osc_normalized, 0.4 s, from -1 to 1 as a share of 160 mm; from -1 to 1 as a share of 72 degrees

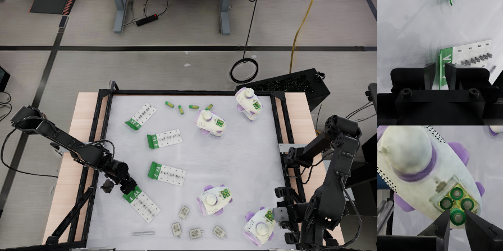R -240 -307 150, -2 34 -94, 100 7 0, 13. L -123 259 29, -38 -42 -83, -55 -62 56, 12. Camera -287 16 1031, 42 0 -91, 1 -100 1

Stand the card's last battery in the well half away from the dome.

[0.005, -0.012, 0.099, 0.000, 0.001, 0.002, 0.30, 0.106, 0.118, 0.382, -0.003, 0.000, 0.002, 0.20]
